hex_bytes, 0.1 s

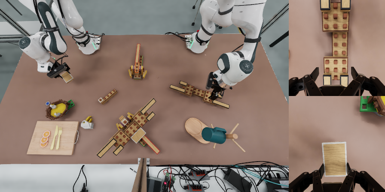R -659 833 490, -2 100 1, -75 0 -66, 64. L 493 847 327, 1 100 -1, 37 1 93, 89. Camera 939, -2 94 34, 100 2 0

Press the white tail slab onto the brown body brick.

8A37B18068037F77EEBD9800800800800800800000
